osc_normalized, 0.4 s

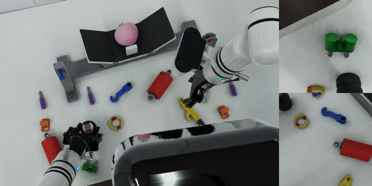R 301 -131 121, 13 22 -97, 85 -52 0, 54. L 282 140 57, 63 -33 -70, 45 89 0, 42. Camera 16 71 922, 36 -9 -93, -24 -97 0

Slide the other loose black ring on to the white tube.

[-0.157, -0.067, -0.073, -0.062, 0.119, -0.313, -0.05, -0.032, 0.012, 0.033, -0.001, 0.001, 0.012, -0.99]
